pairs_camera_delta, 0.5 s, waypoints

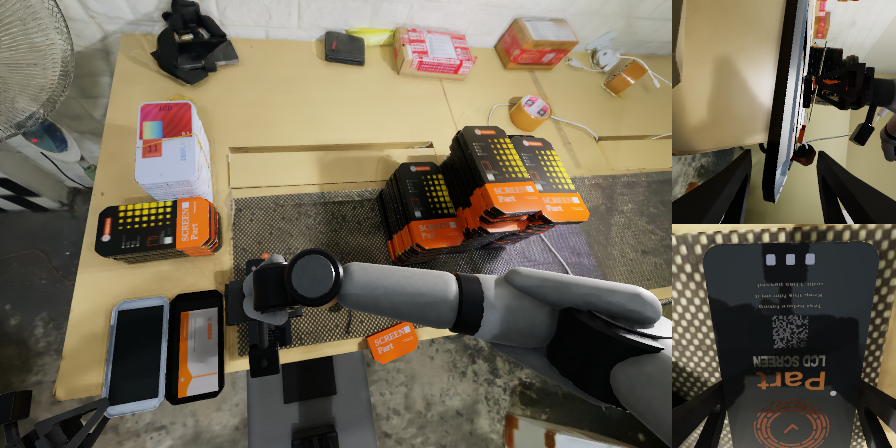R -127 148 515, -13 35 93, -98 7 -17, 77. L -377 298 452, 70 -53 49, 25 -45 -85, 42. Camera 583, 14 -35 -93

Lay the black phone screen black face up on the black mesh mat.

R: position x=-5 y=+10 z=+15 rotation rx=+0.3 ry=-0.3 rz=+0.5 grip=-5 | L: position x=+0 y=+0 z=+0 rotation rx=+0.0 ry=+0.1 rz=+0.0 grip=+1
